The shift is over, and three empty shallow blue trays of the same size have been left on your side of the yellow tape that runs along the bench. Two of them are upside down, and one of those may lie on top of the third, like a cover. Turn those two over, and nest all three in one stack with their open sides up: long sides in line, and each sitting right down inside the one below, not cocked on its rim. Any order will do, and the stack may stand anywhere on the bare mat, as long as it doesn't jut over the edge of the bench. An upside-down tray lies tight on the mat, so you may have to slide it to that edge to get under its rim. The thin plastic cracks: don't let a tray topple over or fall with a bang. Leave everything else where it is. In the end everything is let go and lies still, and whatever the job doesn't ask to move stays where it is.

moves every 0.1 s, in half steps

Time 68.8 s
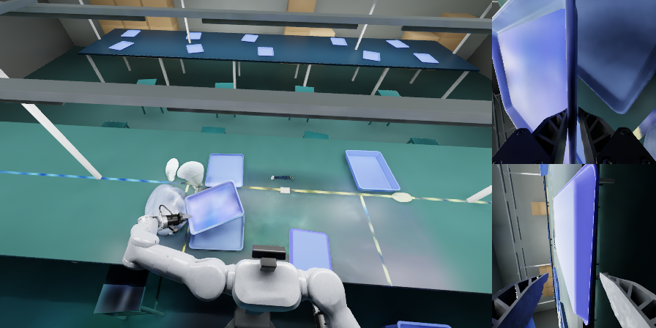C550 R596812283501526596496596474056e597719213 L421787381575553539444583495011e403697308

L509572463478544534491e532498574
L510558469480538528491e531504562
L510544475483530519491e526508548
L509530485489522511491e521510535
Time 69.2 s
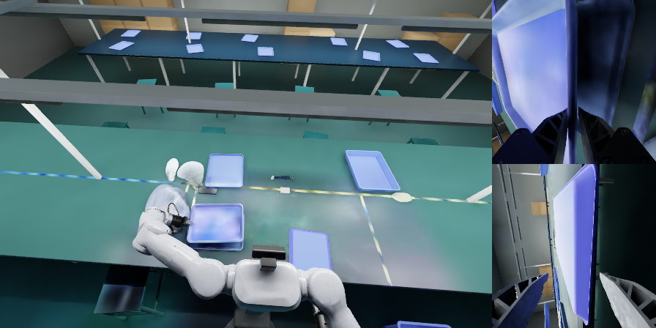C550 R596812283501526596496596474056e597719213 L422799374570571512429570501011e408697320

L505518492494512506491e514508521
L504506500e507502510
L504500500
L504496504
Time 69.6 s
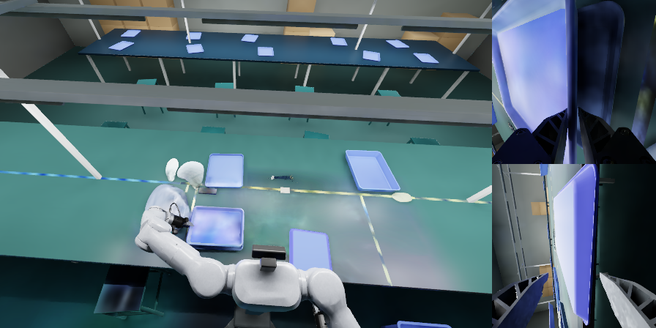C550 R596812283501526596496596474056e597719213 L422801373568573508427568502011e410698322

L504496504
L504496506
L504496506
L502496502
L502498502
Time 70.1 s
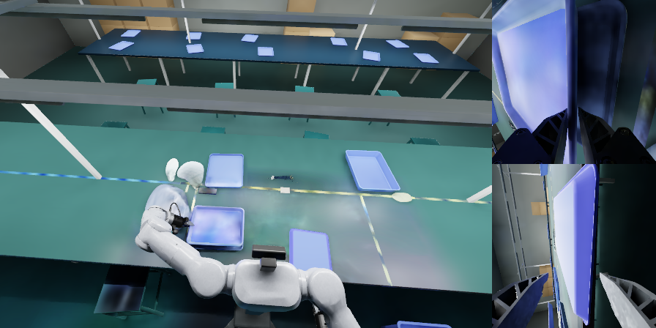C550 R596812283501526596496596474056e597719213 L423801374569572509427569503011e410698322

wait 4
L500512498
L500524498
L498532494
L500520494
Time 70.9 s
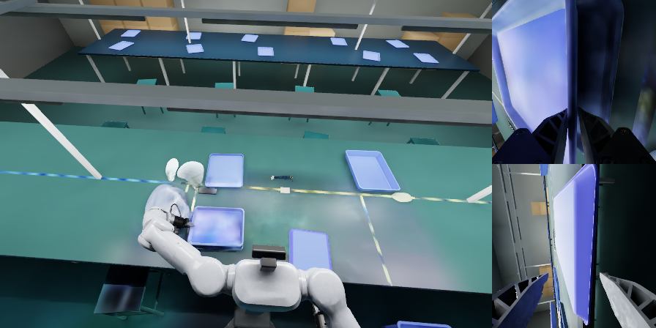C550 R596812283501526596496596474056e597719213 L423804374569572509428569503011e411701324

L500520494
L498526498500502502491
L498526496
L500522496
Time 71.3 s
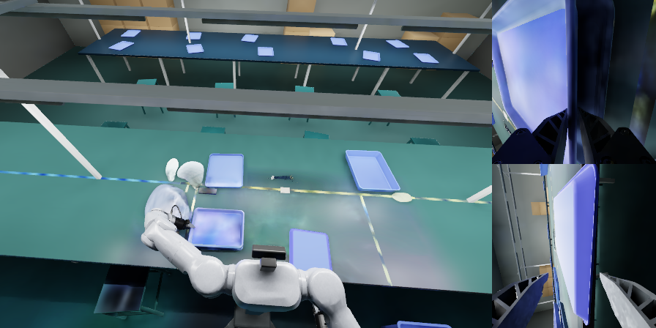C550 R596812283501526596496596474056e597719213 L423809373568572508427568503011e412705325

L500522496
L500522496
L500522498
L502510498501500510514
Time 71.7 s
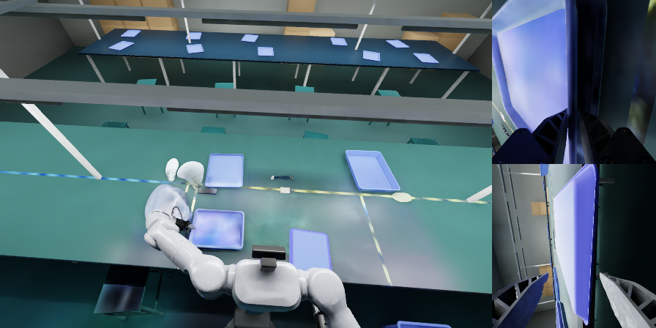C550 R596812283501526596496596474056e597719213 L423812373568572508427568503011e413708326

L504500498499500518514
L502486502501500514510
Re490504497 L496488502503500512500
Re490504497 L484492501501500508500
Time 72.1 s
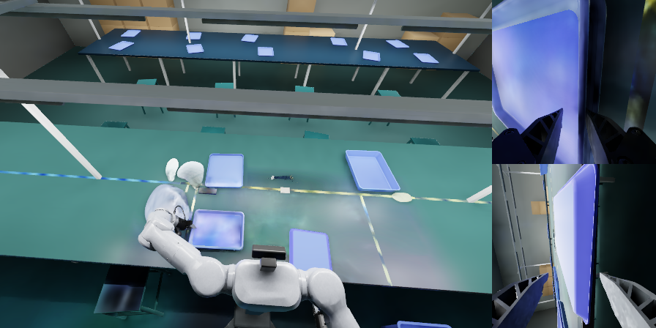C550 R596812283501526596496596474056e596719213 L422812373559580508420559504023e411700324

L474494498
L468492498
L472488496
L474484498
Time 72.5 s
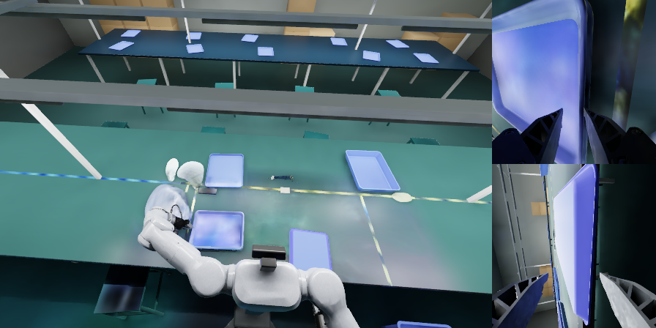C550 R596812283501526596496596474056e596719213 L418809373559580508420559504023e411700324

L478490500
L488486497500498498500
L494478494500498494500
L494478496500500494500
